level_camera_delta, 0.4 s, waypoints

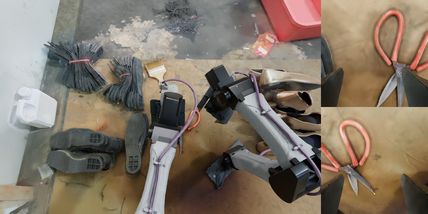R 198 702 211, 5 99 16, 81 5 -58, 73. L 28 703 206, 3 79 61, 100 -4 -1, 74. Camera 821, 0 95 33, 100 0 0

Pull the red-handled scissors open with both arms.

done
